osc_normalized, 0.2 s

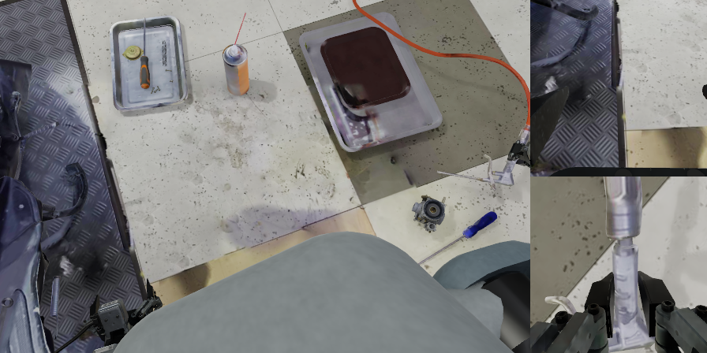R 205 -763 94, 18 -22 -96, -78 -63 0, 20. L 295 220 233, 81 -9 -58, -12 -99 0, 101. Camera 77 1 1209, 30 -14 -94, -42 -91 0

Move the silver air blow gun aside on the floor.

[-0.002, -0.021, -0.204, -0.018, 0.000, 0.071, 1.00, 0.000, 0.000, 0.000, 0.000, 0.000, 0.000, -1.00]
